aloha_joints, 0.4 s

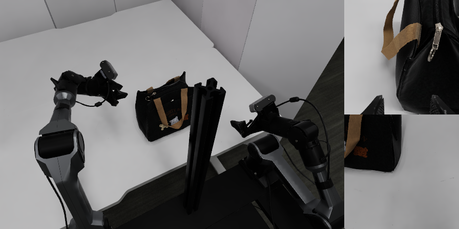R joints -4 -1 -28 7 67 -11, 98 -280 234, 83 13 -55, 16 -99 2, 101. L joints -15 104 -89 -50 61 93, 398 58 233, 16 -73 -66, -99 -10 -13, 35. Camera -274 186 937, 55 -28 -79, -45 -89 0
[-0.260, 1.819, -1.559, -0.865, 1.059, 1.616, 0.35, -0.073, -0.025, -0.488, 0.129, 1.163, -0.184, 1.00]

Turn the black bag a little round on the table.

[-0.337, 1.980, -1.697, -0.872, 1.092, 1.678, 0.34, -0.073, -0.025, -0.488, 0.129, 1.163, -0.184, 1.00]
